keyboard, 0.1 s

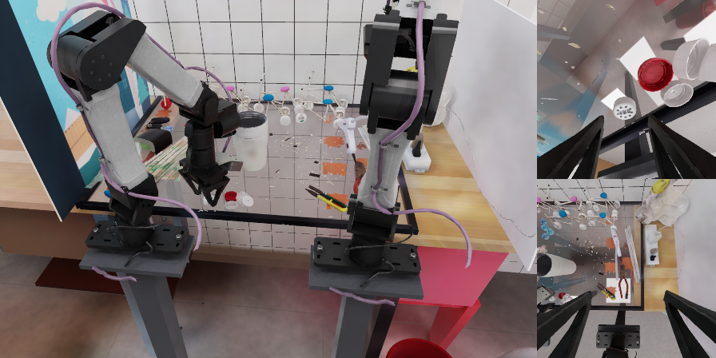R 253 314 781, 4 88 48, 99 1 -10, 90. L -157 609 714, -3 100 -5, 69 -1 -72, 54. Camera 635, -1 62 79, 100 1 0

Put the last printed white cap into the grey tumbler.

L> a1 f2 s1 x1
